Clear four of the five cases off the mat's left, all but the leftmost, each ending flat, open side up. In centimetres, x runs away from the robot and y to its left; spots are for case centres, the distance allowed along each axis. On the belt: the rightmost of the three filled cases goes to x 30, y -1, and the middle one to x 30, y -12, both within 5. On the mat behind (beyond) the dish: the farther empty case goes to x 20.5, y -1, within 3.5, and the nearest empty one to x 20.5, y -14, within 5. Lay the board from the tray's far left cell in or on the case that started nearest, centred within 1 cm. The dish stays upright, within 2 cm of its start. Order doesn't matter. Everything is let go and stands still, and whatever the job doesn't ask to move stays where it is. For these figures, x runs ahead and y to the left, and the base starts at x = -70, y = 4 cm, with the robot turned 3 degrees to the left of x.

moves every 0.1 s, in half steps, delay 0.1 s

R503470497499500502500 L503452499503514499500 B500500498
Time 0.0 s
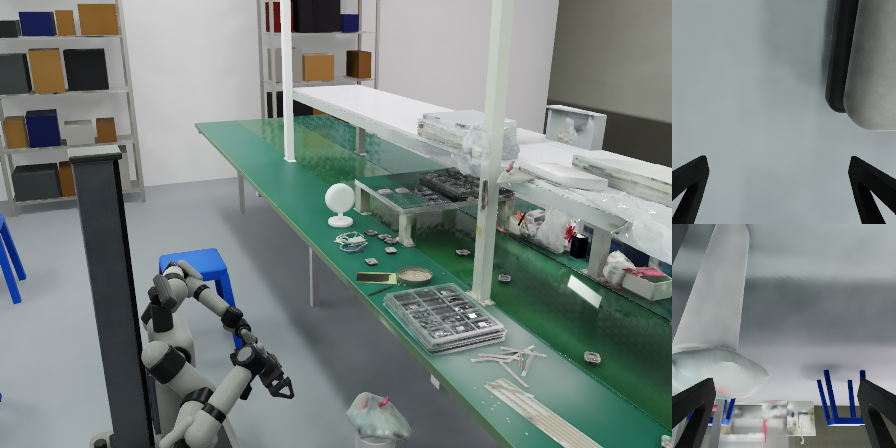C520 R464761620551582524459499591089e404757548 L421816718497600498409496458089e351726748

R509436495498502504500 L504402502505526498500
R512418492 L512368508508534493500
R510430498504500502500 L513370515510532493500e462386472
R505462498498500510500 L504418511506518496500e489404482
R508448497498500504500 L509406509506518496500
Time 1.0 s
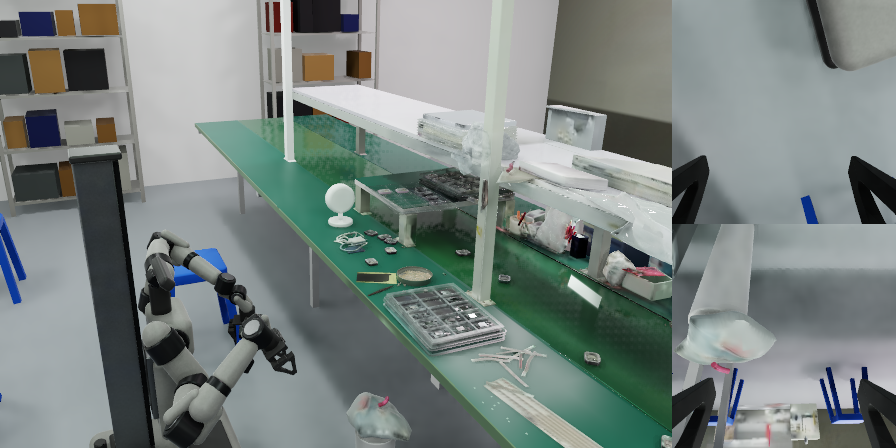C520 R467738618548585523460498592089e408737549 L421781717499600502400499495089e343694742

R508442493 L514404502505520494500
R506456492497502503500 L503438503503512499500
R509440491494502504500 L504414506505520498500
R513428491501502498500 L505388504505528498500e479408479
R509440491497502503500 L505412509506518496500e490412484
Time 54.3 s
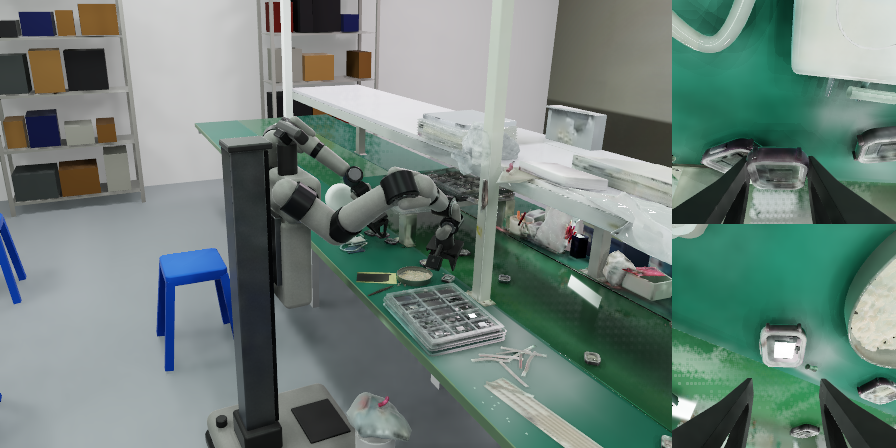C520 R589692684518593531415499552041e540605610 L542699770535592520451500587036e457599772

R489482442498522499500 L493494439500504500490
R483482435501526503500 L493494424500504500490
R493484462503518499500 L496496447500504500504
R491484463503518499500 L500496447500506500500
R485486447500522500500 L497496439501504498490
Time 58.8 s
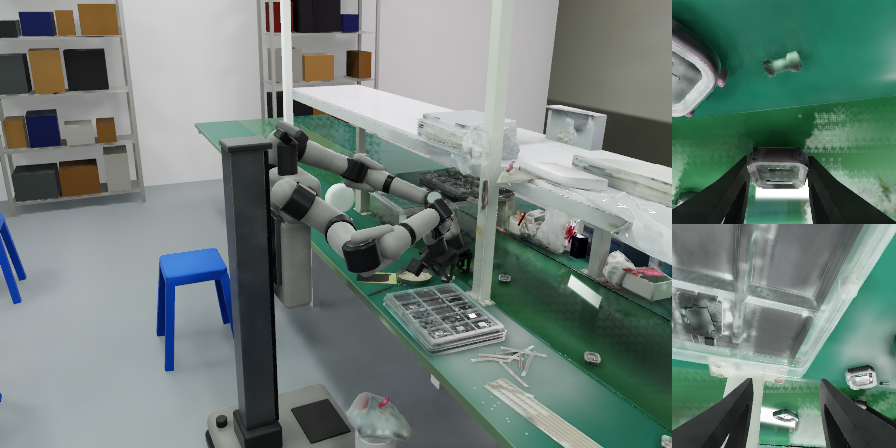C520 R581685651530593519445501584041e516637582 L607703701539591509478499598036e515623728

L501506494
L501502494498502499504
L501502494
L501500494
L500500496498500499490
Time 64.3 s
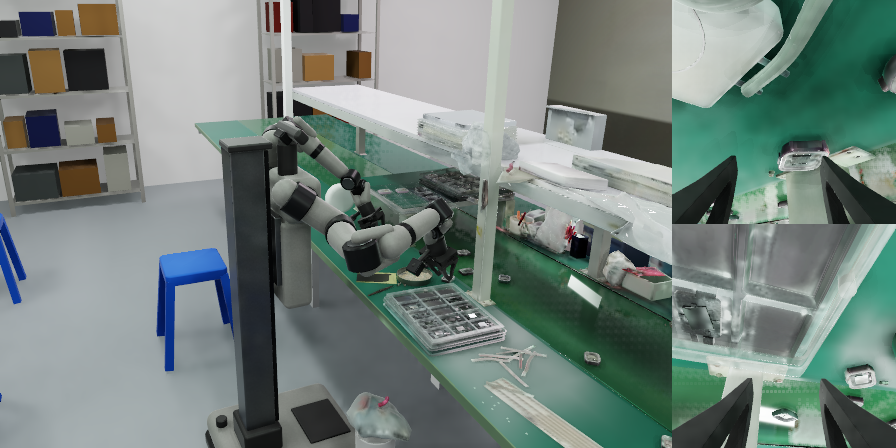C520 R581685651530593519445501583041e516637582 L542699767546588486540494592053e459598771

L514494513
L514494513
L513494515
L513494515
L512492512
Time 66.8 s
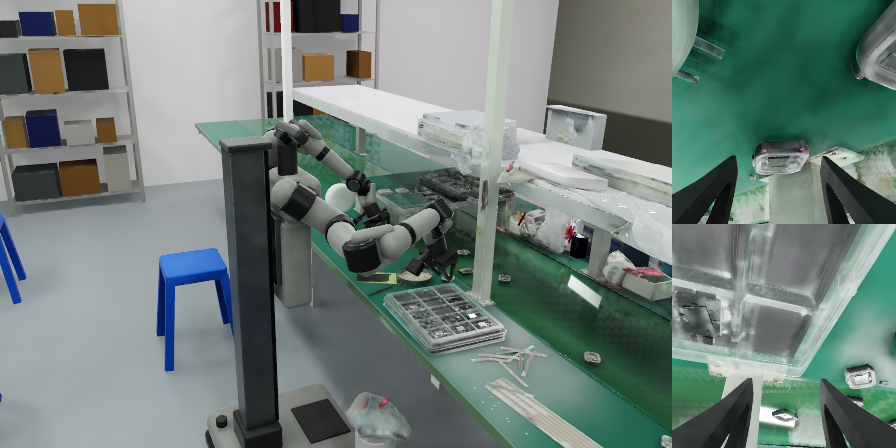C520 R581685651530593519445501583041e516637582 L548700770546587485541494591053e464601771

L508506497
L505504498
L506504501
L509504500
L510504498
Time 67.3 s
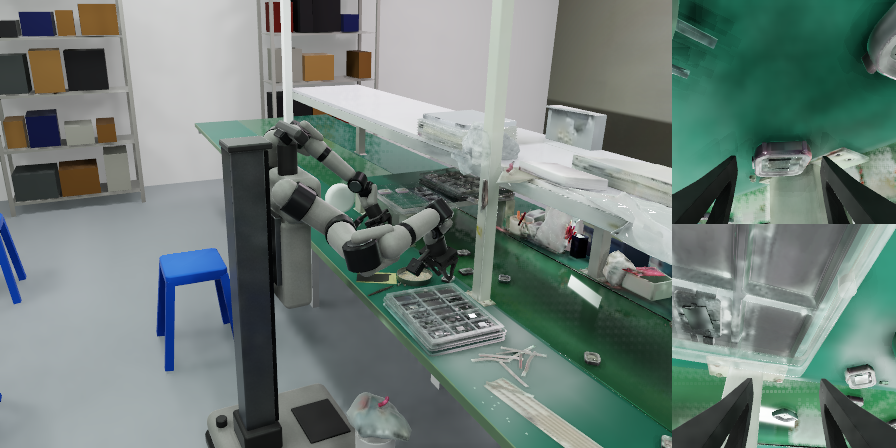C520 R581685651530593519445501583042e516637582 L549701769546587485541494591053e465602771

L507504499
L504504502
L500506504
L498508504
L499508502
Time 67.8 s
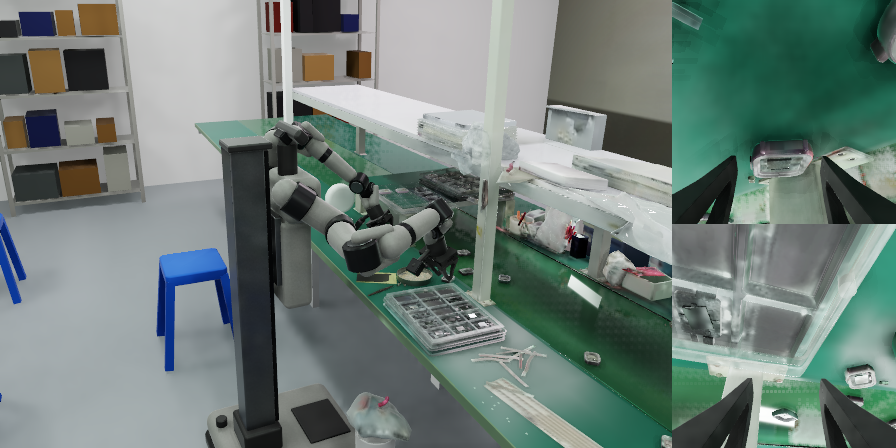C520 R581685651530593519445501583041e516637582 L550702769546587485541493591053e466603771

L499508502
L499508502
L500508504
L501508503
L501506503
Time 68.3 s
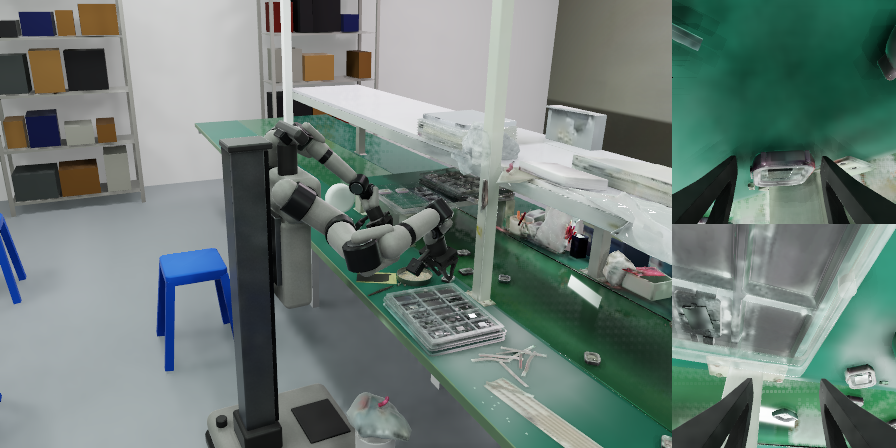C520 R581685651530593519445501583041e516637582 L550703769546587485541494591053e467604771

L499504502
L500500500500500500500
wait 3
L499500502500500500475
L499500502500500500475
L499500502500500500486
L499500502500500500493
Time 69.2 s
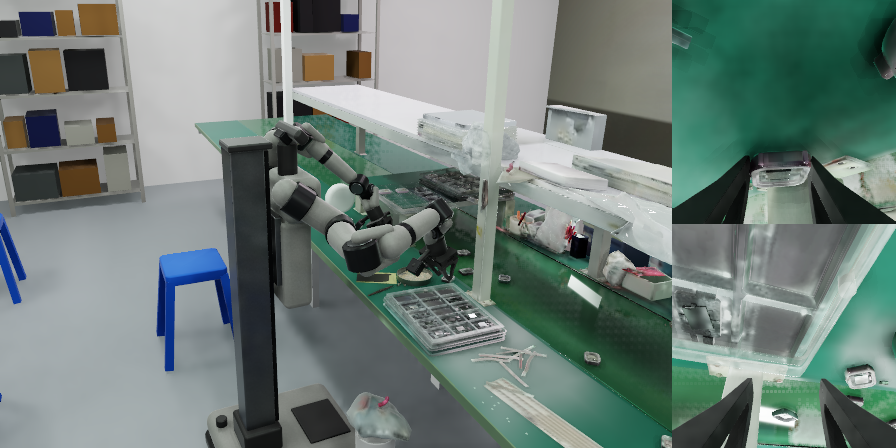C520 R581685651530593519445501583042e516637582 L550703769547587485541493591036e466603771

L500500500500500500493
L500500500500500500493
L490490502
L482482505502498501490
L462476496502494501490
L449472487500490500490
L453480463497484501490
L472484445498480499490
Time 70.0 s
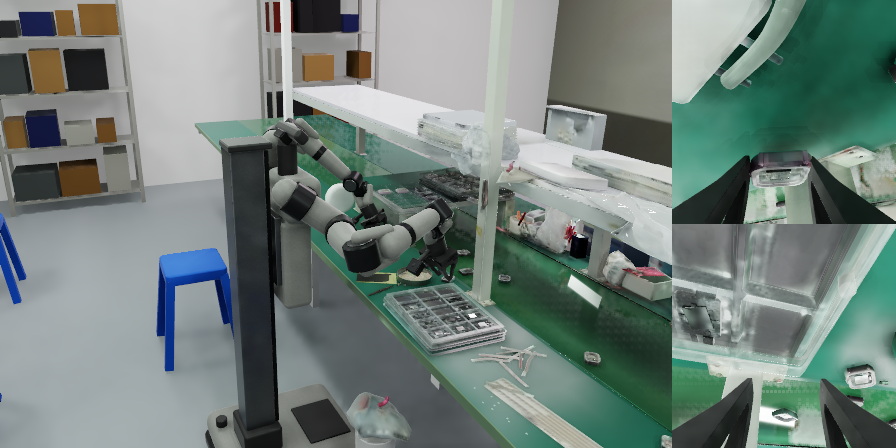C520 R581685651530593519445501583042e516637582 L544700766547587487538493592036e461600771

L487490452498486499490
L497494450499488502490
L504500449498482504490
L509498423495484502490
L514496421497484501490
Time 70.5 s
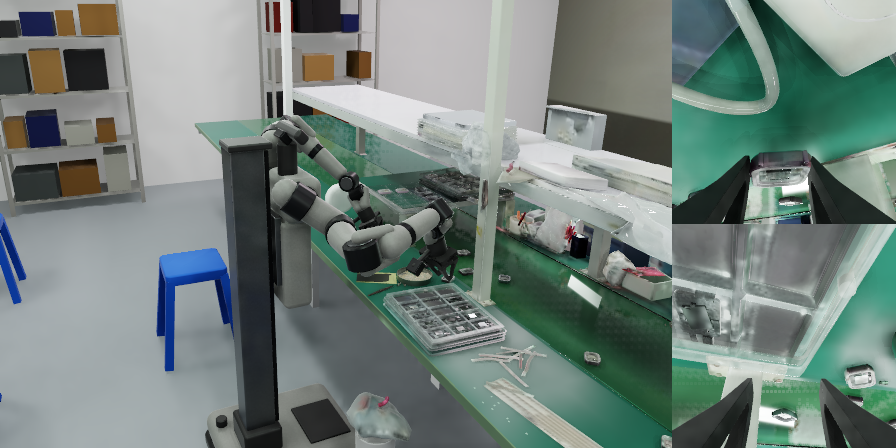C520 R581685651530593519445501583042e517637582 L543698753549587493524494597036e458597771

L514498423497484503490
L513500420497484503490
L522500424497482503490
L530500426495482502490
L536498431496482500490
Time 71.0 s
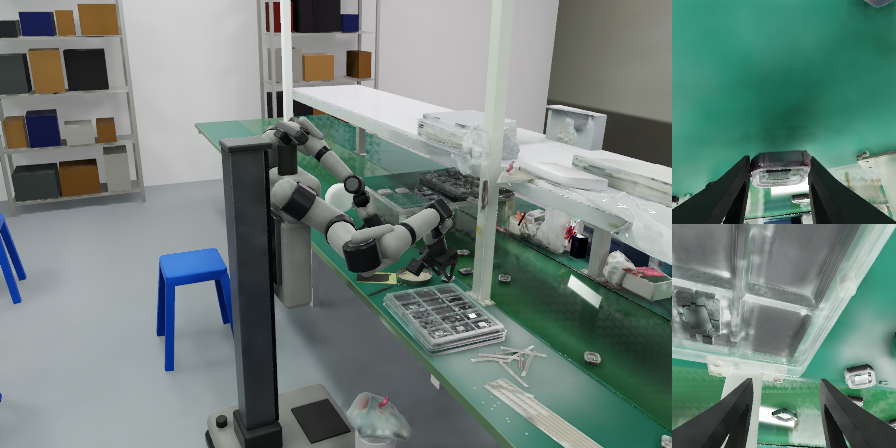C520 R581685651530593519445501583042e517637582 L549698735549587501507495600036e467600770

L544502443495484502490
L557502453495488502490
L565502468497488501490
L566502482497490501490
L567502489497492501490
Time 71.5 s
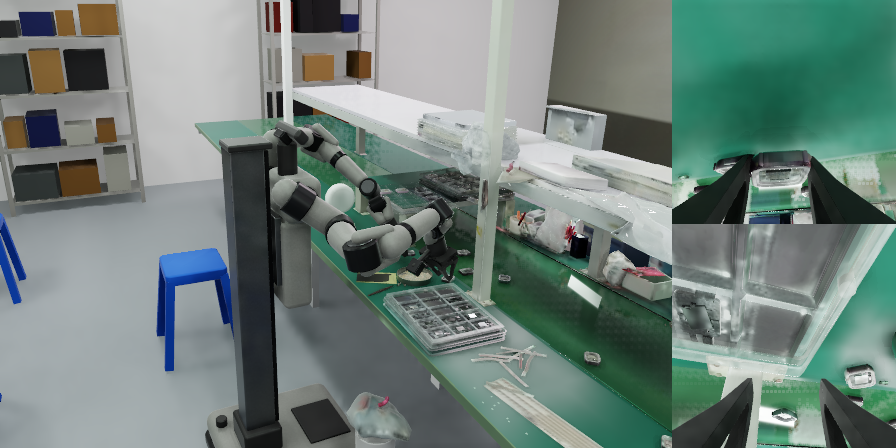C520 R581685651530593519445501583042e517637582 L562698726549587504497498600036e479605767

L569502499499490502490
L563504496498492504490
L564504494497492503490
L567504498497492503490
L565504497497492503490
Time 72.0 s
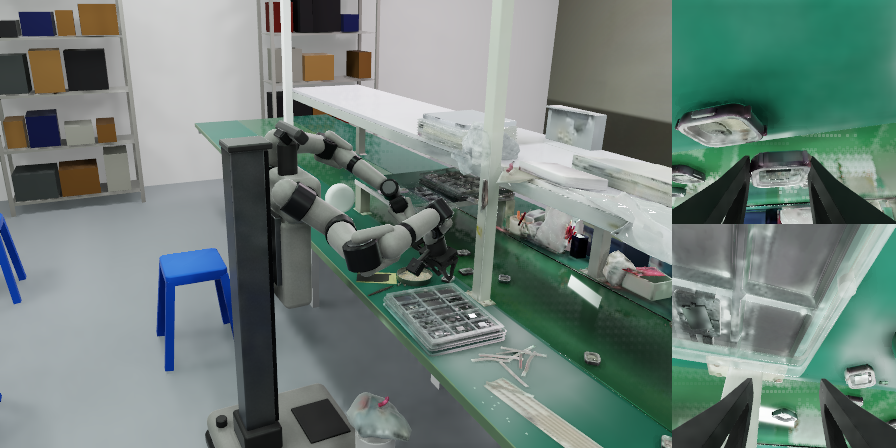C520 R581685651530593519445501583042e517637582 L581698727550586507488498599036e490611762

L556504493497494503490
L545504492497496503490
L536504493498496504490
L524502491
L515510491
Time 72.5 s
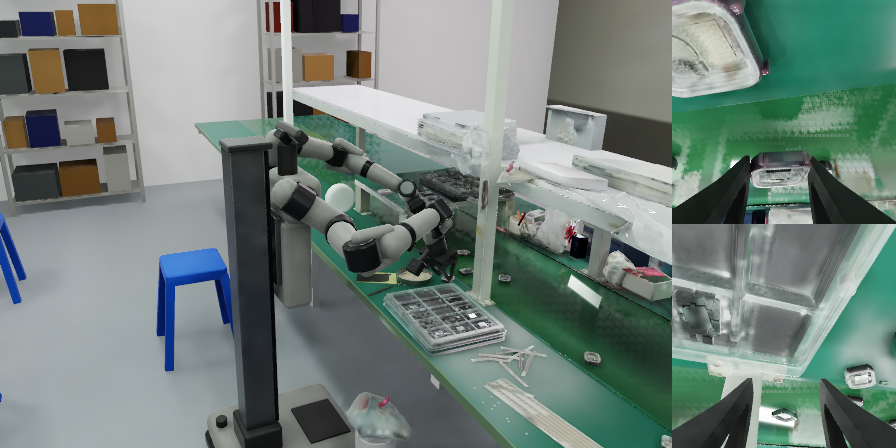C520 R581685651530593519445501583042e517637582 L595698728548587510482499598036e499616755

L511516496
L508518497
L505512494
L505508494498500499490
L504506495
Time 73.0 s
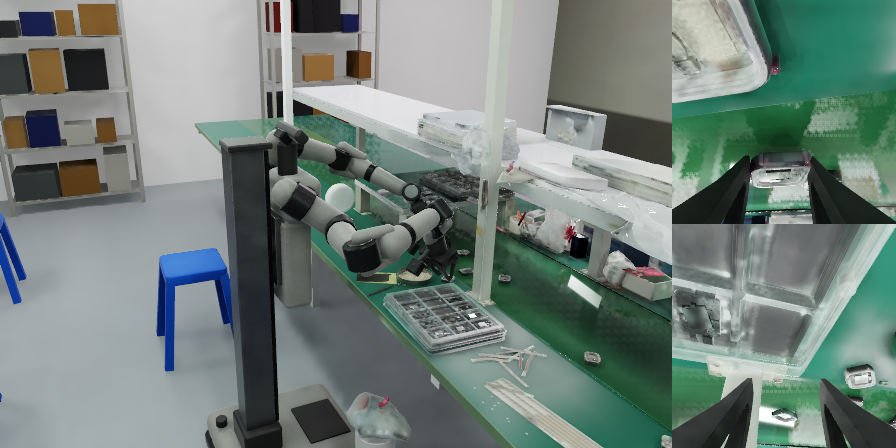C520 R581685651530593519445501583042e517637582 L597702728548587510482499598036e502619752

L502508496
L502506496
L502508496
L501506498
L501506498
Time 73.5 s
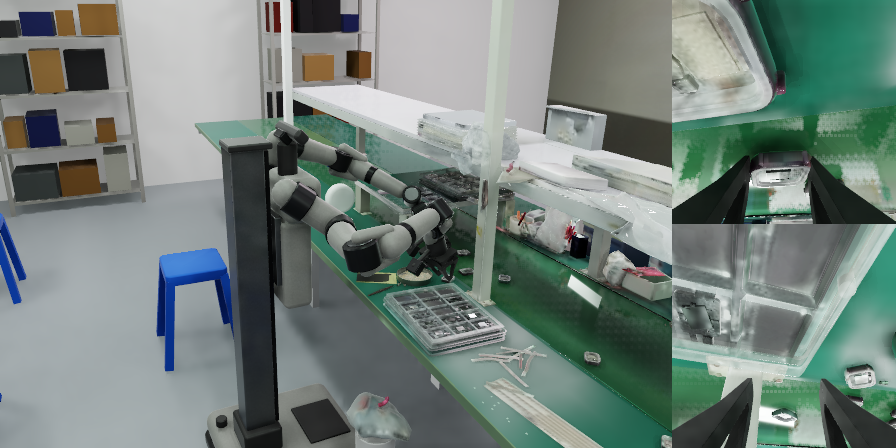C520 R581685651530593519445501583042e517637582 L597704727548587510482499598036e502620752

L499504497
L499504497
L498504499
L496504498
L498504499
L499504497
L498504499
L496504498497500501521
L496504498497500501521
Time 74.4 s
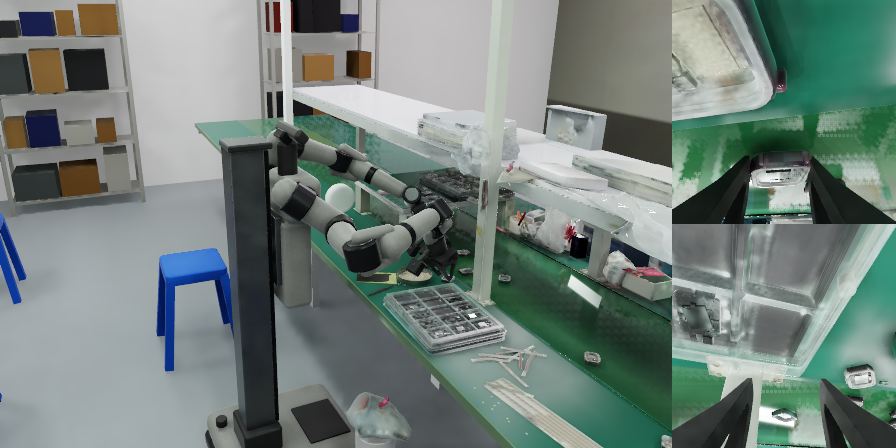C520 R581685651530593519445501583042e517637582 L597704727548587510482499598038e502620752

L498502499499500502516
hold
L490480498
L482458496498500499500
L463440490
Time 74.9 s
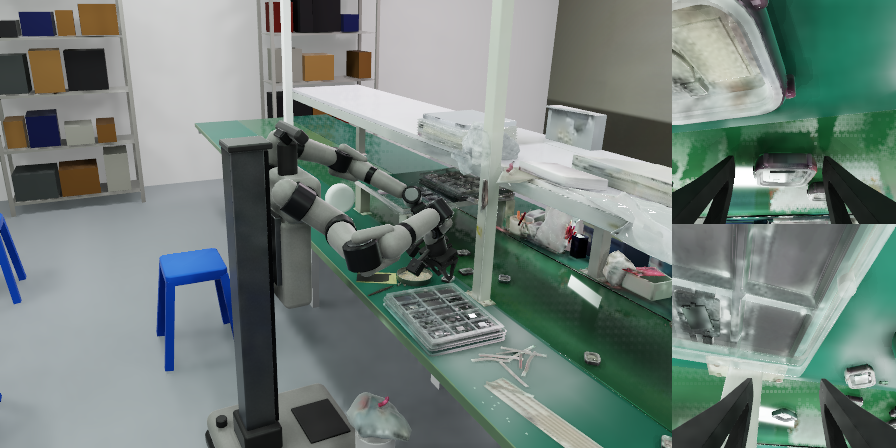C520 R581685651530593519445501583042e517637582 L596703726548588508483501598055e501619753

L448436494
L449454492
L462468496
L472480498
L475486497
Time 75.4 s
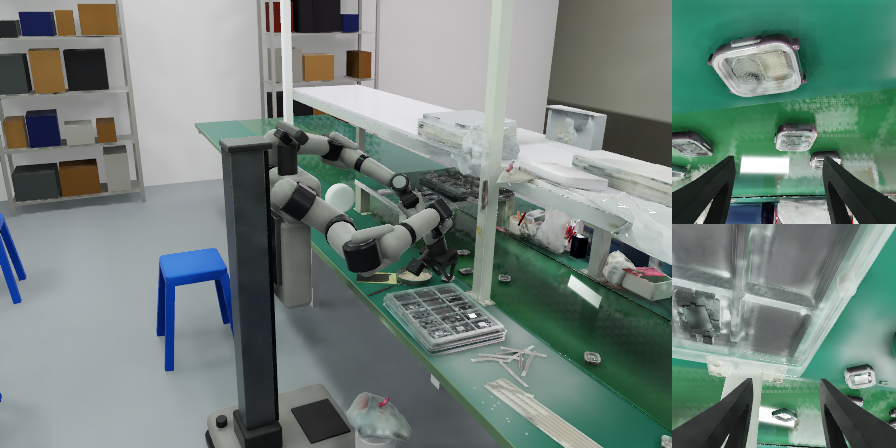C520 R581685651530593519445501583042e517637582 L586692722548587507483501599055e494611758

L481486498
L483488499
L485490500
L487490500
L488490501
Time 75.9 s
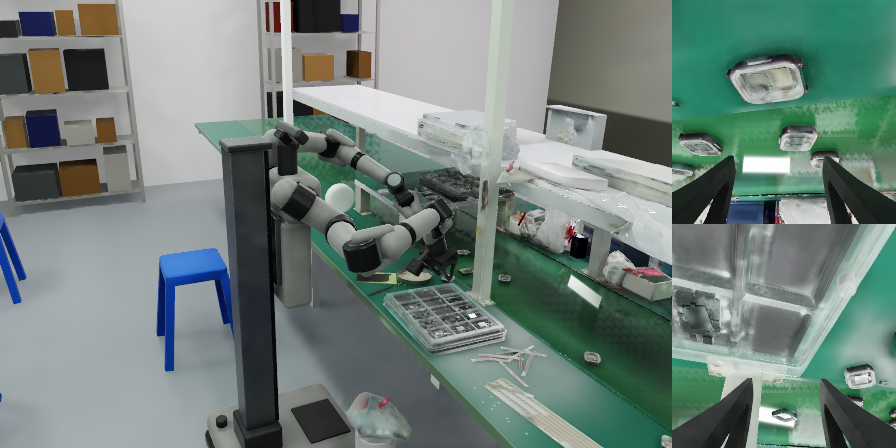C520 R581685651530593519445501583042e517637582 L582690720548587507483501599055e491608760

L488492501
L488492501
L488492501
L494494504
L497496503
